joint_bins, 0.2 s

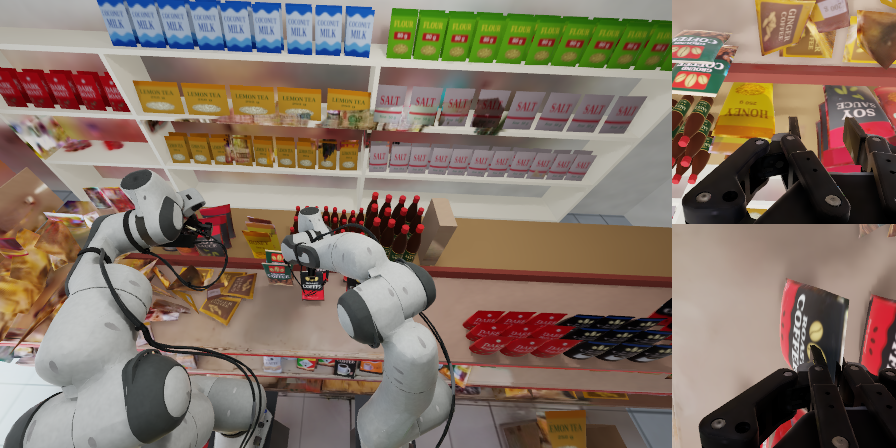R joints 23 19 6 -113 4 123 114, 483 46 149, -19 -1 -98, 98 6 -19, 8. L joints -2 -23 22 -128 4 119 19, 469 420 414, 26 -1 -97, 0 100 0, 40. Camera -86 -43 1155, 65 0 -76, 3 -100 3

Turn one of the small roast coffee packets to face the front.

128 131 127 132 130 128 138 1 128 128 128 128 128 128 128 117
